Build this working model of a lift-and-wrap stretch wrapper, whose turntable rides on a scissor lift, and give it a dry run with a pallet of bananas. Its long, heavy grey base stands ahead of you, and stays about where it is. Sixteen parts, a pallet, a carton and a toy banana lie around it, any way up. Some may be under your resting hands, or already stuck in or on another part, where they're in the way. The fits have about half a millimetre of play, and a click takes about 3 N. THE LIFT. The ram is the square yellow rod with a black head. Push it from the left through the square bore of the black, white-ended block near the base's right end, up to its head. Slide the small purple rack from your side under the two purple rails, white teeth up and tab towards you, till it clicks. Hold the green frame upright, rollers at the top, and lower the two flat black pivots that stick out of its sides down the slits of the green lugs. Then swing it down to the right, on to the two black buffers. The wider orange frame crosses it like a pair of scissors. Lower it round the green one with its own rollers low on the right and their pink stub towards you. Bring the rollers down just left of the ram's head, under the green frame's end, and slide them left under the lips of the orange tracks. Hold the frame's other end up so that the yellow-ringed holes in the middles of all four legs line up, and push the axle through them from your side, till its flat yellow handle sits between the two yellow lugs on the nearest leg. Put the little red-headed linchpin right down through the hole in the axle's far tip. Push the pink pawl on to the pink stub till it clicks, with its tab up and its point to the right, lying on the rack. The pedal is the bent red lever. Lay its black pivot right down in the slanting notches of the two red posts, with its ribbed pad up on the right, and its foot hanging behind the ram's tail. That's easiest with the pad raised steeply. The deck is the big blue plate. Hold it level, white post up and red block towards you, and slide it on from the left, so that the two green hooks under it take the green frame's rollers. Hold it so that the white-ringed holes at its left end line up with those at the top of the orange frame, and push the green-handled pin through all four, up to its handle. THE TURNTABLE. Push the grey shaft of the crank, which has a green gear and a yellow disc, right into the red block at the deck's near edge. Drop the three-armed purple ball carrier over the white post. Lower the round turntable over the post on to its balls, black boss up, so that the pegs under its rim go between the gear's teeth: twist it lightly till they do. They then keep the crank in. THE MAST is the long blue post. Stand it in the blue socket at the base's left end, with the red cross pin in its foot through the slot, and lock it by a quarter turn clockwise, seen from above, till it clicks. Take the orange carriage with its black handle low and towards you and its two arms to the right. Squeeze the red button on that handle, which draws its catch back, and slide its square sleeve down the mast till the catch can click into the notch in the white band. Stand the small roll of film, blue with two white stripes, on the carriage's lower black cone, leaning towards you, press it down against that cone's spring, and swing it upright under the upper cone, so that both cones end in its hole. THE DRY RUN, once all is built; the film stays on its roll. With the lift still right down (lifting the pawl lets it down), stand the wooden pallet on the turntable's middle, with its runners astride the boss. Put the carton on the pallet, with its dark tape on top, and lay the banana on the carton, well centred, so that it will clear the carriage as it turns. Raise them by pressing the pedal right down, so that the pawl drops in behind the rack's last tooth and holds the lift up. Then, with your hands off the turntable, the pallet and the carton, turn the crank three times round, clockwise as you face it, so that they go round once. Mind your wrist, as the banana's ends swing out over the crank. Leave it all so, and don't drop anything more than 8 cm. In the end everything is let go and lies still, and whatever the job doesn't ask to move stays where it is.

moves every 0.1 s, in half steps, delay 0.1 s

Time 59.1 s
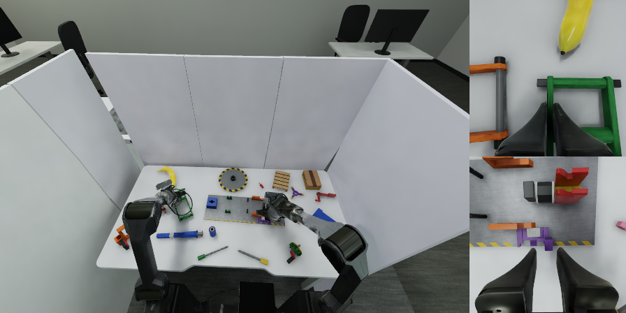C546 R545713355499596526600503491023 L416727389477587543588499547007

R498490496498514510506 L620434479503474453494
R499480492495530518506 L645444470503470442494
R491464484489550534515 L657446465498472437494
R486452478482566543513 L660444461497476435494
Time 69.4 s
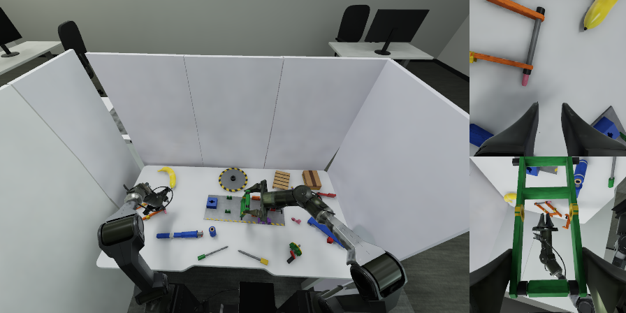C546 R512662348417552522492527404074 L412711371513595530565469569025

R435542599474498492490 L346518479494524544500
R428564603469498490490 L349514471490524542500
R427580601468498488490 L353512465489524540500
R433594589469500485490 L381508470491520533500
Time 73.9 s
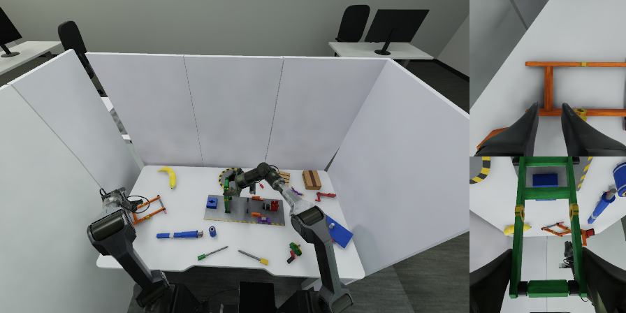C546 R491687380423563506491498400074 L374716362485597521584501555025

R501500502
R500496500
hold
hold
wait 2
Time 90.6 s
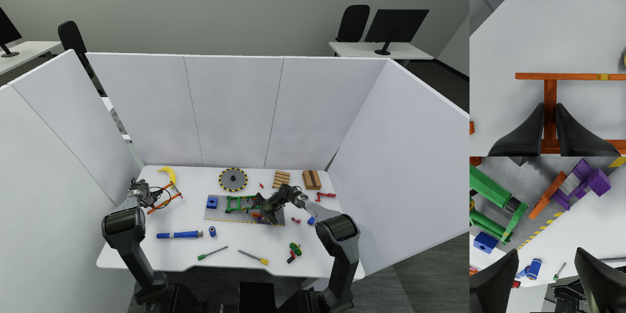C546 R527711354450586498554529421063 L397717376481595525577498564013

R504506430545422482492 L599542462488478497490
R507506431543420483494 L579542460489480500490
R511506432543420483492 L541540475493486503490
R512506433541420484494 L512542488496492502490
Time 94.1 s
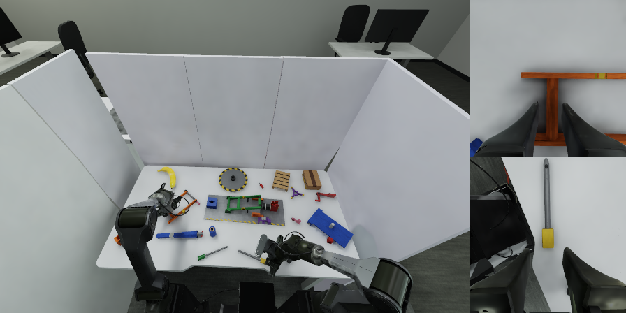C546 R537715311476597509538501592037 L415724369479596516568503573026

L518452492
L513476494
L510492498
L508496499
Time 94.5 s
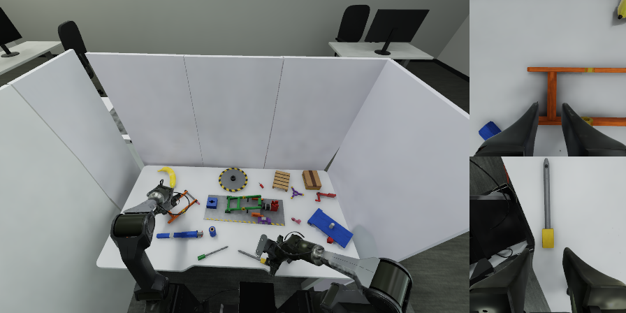C546 R537715311476597509538501592037 L417719368479596516568503573026

L508496499
L509496500
L506496499
L504498498
hold
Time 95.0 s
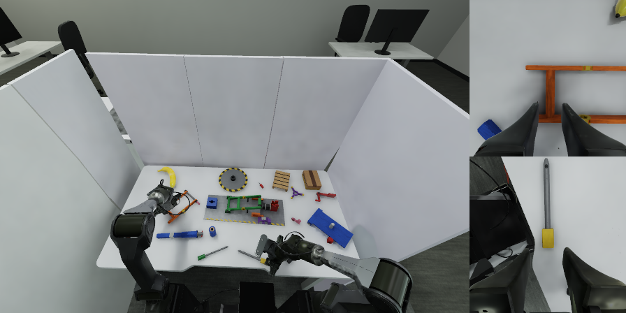C546 R537715311476597509538501592037 L417718368479596516568502574026

hold
hold
hold
R513482520504514505500 L497500493499486492515
R526464543507528510500 L492502486500472485515
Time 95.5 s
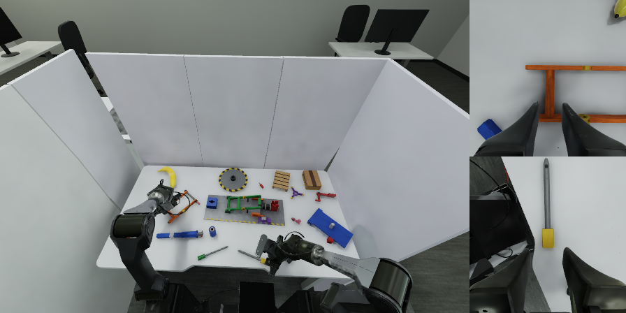C546 R537715311476597509538501592037 L418718367480597516567502574029

R552440567511548515500 L493500484501458473529
R571424580514560516500 L489498485505450467522
R588412579516568517500 L492494488505446463531
R598408577519570518500 L494490492507446462521
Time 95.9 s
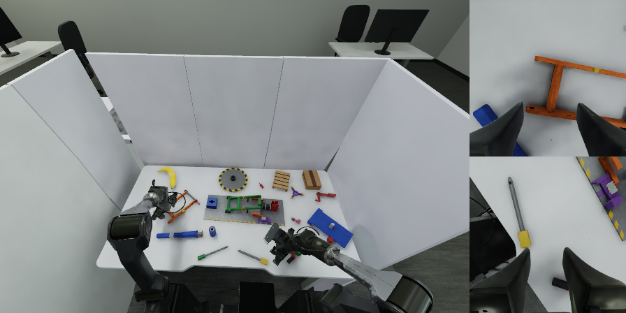C546 R546705321472593523560498580037 L417718365490599514550493586065

R610408560521572517500 L497490493508442459529
R616408549520572515500 L497488497509440457519
R621408531522572514500 L497494499507436453510
R625408519524572514500 L498498496506434449500
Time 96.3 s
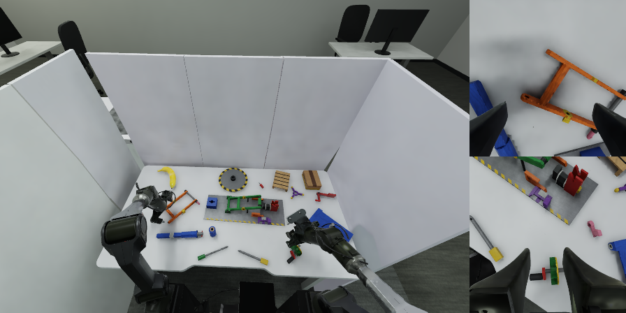C546 R563691330477586545587497549037 L416716365507598518516481597098

R627410500525572511500 L498506495503432448500
R628410487525572511500 L498512495502432446500
R624414469526572508500 L494516496500432445500
R616416455527572507500 L492522497499432444500
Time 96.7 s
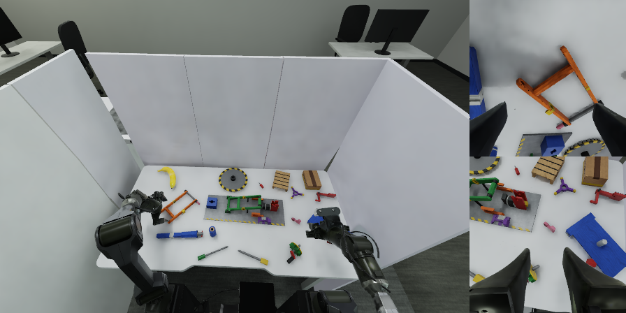C546 R584676330495577564600499510037 L416716364525593528474479594099

R591432453523560507500 L487520499498434446500
R569446458518548505500 L481518502501434449500
R537466475511526504500 L480514505501446458500
R513482490505510502500 L482512504501456467500
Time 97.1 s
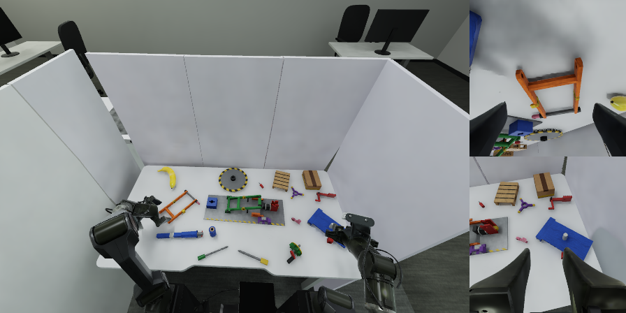C546 R599666322516568572597502476037 L413718365537583541437490577099

R499490498 L489510500500476480500
R498492501 L496508495498488490500
R498492501 L499510494498496495500
R498492501 L501510493496496495500
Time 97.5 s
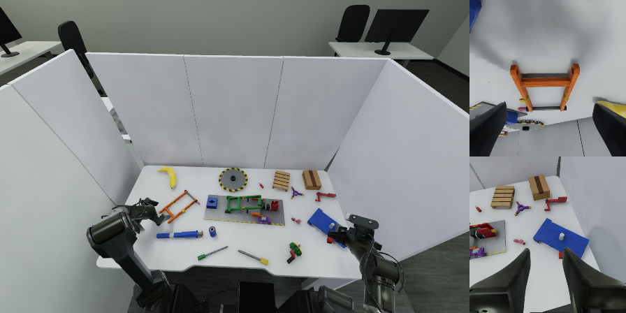C546 R600665321518567572596503474037 L411718366539579547427495568099

R498494501 L501510493496498495500
R498496501 L501510493496498495500
L499510494
L500506496
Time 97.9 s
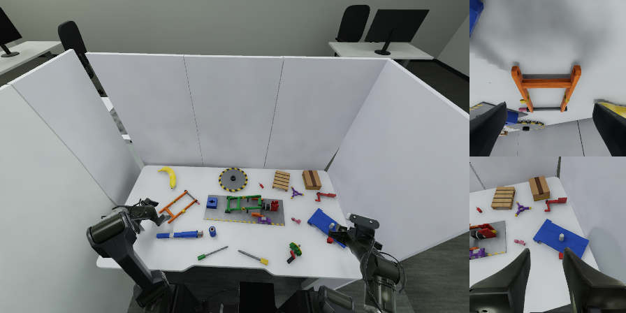C546 R600664321518567572597503474037 L411719365539579547426497568099

L499504498
L500500500
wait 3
L507508506
L514516511502500499500
L515520515
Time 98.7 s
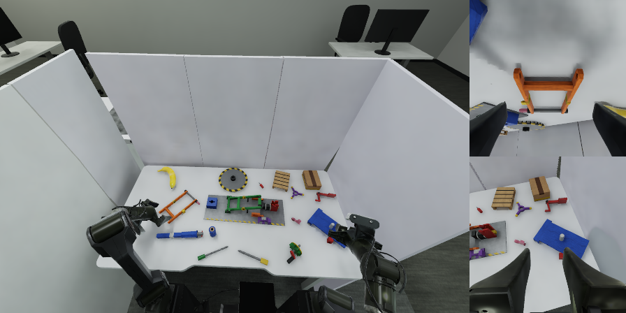C546 R599664321518567572597503474037 L412720365540579546425499567099

L515520515
L511518515
L508516514501502502500
L508516512
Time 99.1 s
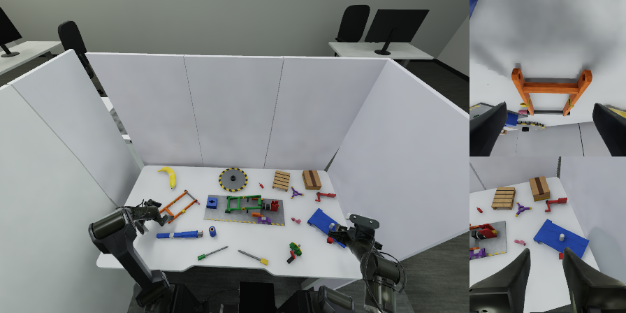C546 R599664321518567572597503474037 L414722367541578547425500567099

L508516512
L507512515
L501508513
L498504510
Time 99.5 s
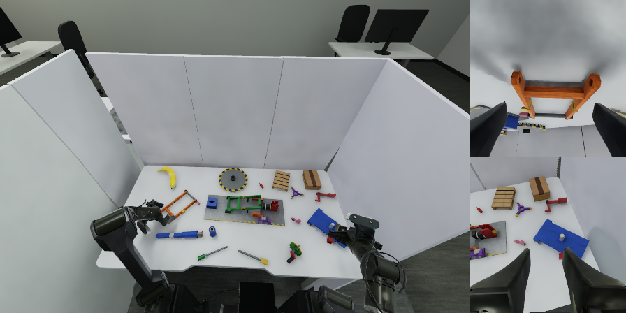C546 R599664321518567572597503474037 L416725368543578546426501567099

L497502508
L497502508
L497502508
L496500506
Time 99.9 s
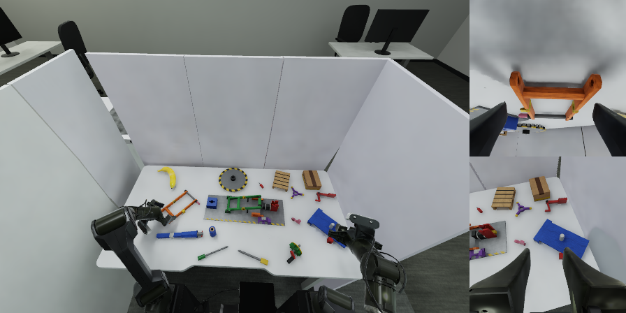C546 R599664321518567572597503474037 L416725368542578546426500567099

L497500503
hold
hold
hold
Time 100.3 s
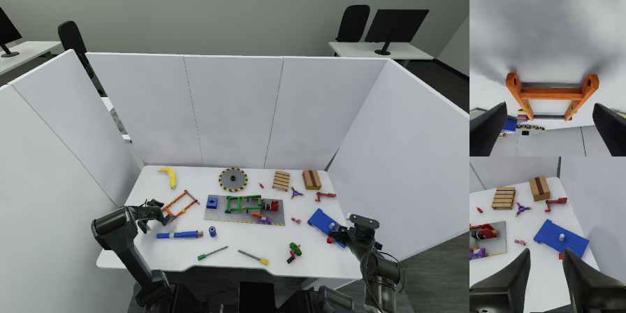C546 R599664321518567572597503474037 L416725369541578546426499567099

hold
L505508506502500499500
L509516511
L512520512
L509514509
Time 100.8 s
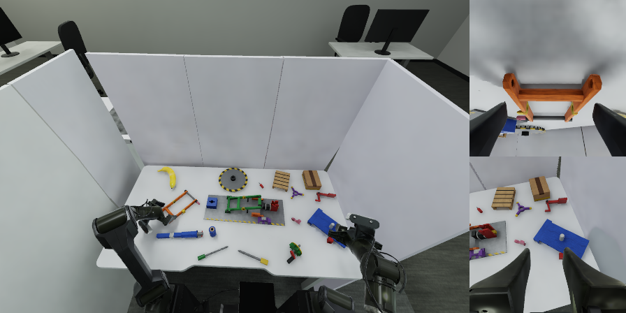C546 R599664321518567572597503474037 L417727370541578547426499567099

L506512508
L506512508
L506514508
L508514507
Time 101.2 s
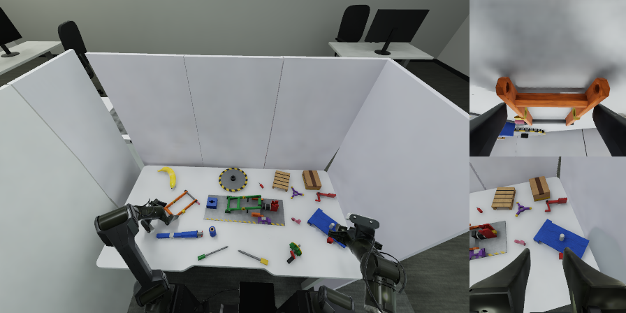C546 R599664321518567572597503474037 L418729371541578547426499567099

L508512507
L504508505
L502504504
L501502502500500500477
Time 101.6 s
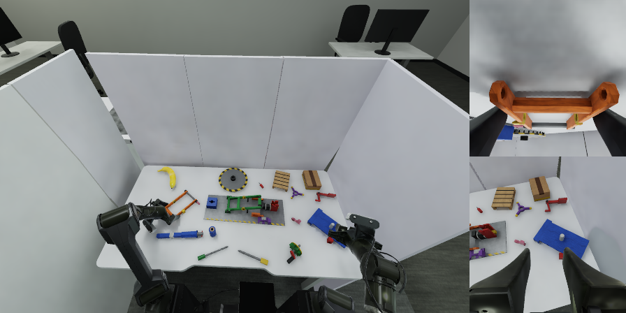C546 R599664321518567572597503474037 L419731372541578547426499567099

L500500500500500500477
L500500500500500500488
L500500500500500500489
L502500499500500500489
L502500499500500500489
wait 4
L502474499
L502450499
